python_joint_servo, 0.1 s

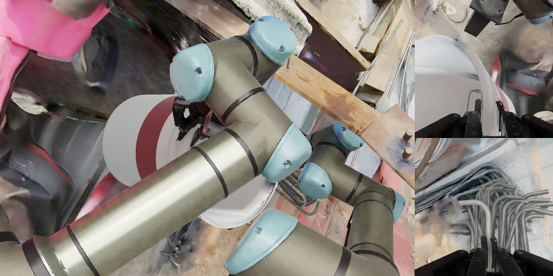R joints 90 -40 87 -125 -65 100, 638 41 -2, -18 43 -88, 95 -15 -27, 7. L joints 67 -80 83 -67 -83 -45, 466 193 380, -37 30 -88, -26 87 41, 21. Camera 189 -23 1242, 32 19 -93, 52 -85 0
right.servo_j([1.574, -0.699, 1.516, -2.188, -1.129, 1.749])
right.gripper.move(0.007)
left.servo_j([1.164, -1.390, 1.452, -1.165, -1.441, -0.782])
left.gripper.move(0.021)

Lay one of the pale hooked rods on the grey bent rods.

right.servo_j([1.574, -0.694, 1.515, -2.192, -1.129, 1.749])
right.gripper.move(0.000)
left.gripper.move(0.000)
